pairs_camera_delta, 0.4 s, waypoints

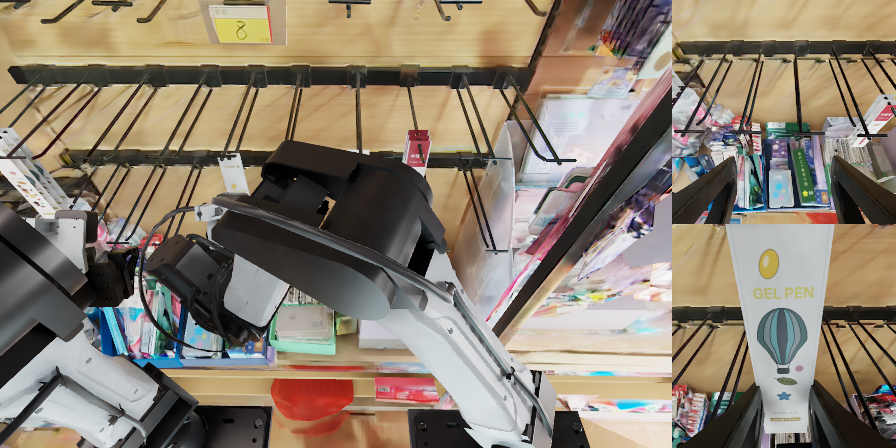R -150 -3 650, 2 -61 79, 100 0 -3, 32. L -339 45 594, 0 -42 91, 100 0 0, 63. Camera 1051, -1 -61 -79

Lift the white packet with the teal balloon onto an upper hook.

R: position x=-1 y=-2 z=+6 rotation rx=-0.4 ry=-0.3 rz=+0.4 grip=-32 | L: rotation rx=-0.1 ry=+0.0 rz=+0.1 grip=-1
